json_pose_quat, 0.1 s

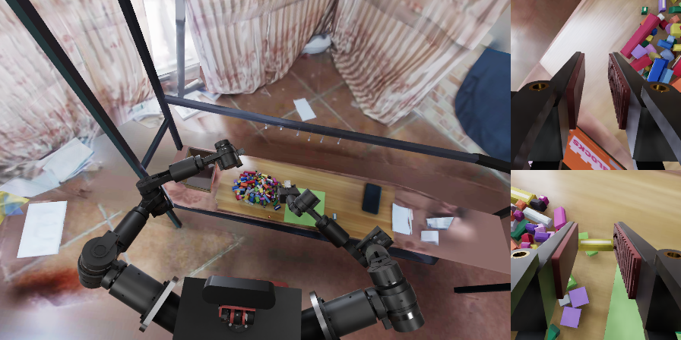R 569 -131 50, 65 10 -75, 15 -99 1, 30. L 638 107 123, 34 -10 -93, -79 -57 -23, 20. Camera -89 -27 1435, 46 3 -89, 10 -99 2
{"right": {"position": [0.569, -0.131, 0.050], "rotation": [0.023, -0.932, -0.074, -0.353], "gripper": 0.030}, "left": {"position": [0.638, 0.107, 0.123], "rotation": [0.037, -0.869, 0.461, -0.177], "gripper": 0.020}}

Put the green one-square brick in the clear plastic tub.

{"right": {"position": [0.572, -0.135, 0.051], "rotation": [0.030, -0.932, -0.095, -0.348], "gripper": 0.027}, "left": {"position": [0.639, 0.103, 0.122], "rotation": [0.033, -0.868, 0.461, -0.179], "gripper": 0.022}}
